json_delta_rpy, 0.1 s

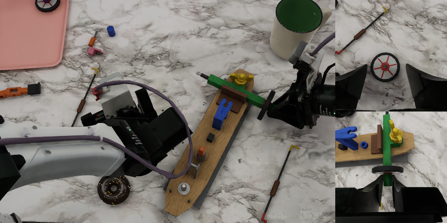R 299 -179 66, 34 80 -49, 87 -46 -15, 18. L 280 147 33, 76 42 -49, 49 -87 1, 84. Camera 1 -1 697, 41 6 -91, 4 -100 -5

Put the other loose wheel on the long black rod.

{"right": {"grip": 0.05}, "left": {"position": {"x": 0.4, "y": 0.4, "z": 0.3}}}
